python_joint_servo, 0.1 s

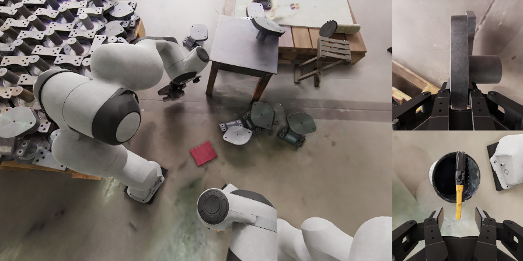R joints -52 27 144 -143 -8 104 75, -19 -40 278, -11 -29 -95, -32 -90 31, 47. L joints -4 2 -1 -134 38 123 -33, 480 442 200, -6 52 -85, -67 -65 -35, 19. Camera 34 100 960, 31 14 -94, 40 -92 0
right.servo_j([-0.906, 0.475, 2.511, -2.496, -0.136, 1.810, 1.311])
right.gripper.move(0.047)
left.servo_j([-0.065, 0.038, -0.018, -2.336, 0.659, 2.149, -0.574])
left.gripper.move(0.019)

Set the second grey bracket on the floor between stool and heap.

left.servo_j([-0.056, -0.024, -0.007, -2.340, 0.714, 2.141, -0.572])
left.gripper.move(0.000)
